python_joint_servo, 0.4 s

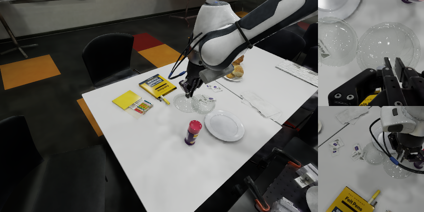R joints 8 19 1 -122 0 142 12, 570 88 161, 2 2 -100, 7 100 2, 14. Camera 249 528 618, 53 -45 -72, -59 -80 7
arm.servo_j([0.132, 0.332, 0.018, -2.132, -0.009, 2.481, 0.206])
arm.gripper.move(0.014)

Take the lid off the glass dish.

arm.servo_j([0.212, 0.573, 0.013, -1.979, -0.043, 2.547, 0.324])
arm.gripper.move(0.000)
